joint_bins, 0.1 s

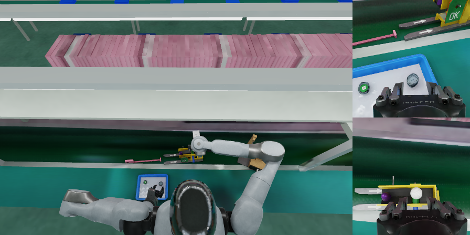R joints 28 58 -72 111 156 -14 74, 475 -53 208, 36 3 -93, 10 -100 0, 37. L joints 33 -15 81 -142 -66 -7 -63, 249 181 65, 64 -14 -76, -22 -98 0, 46. Camera -81 37 1383, 57 3 -82, 2 -100 -2

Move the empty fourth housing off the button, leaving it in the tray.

128 128 128 128 128 128 128 96 127 126 126 132 125 128 130 114
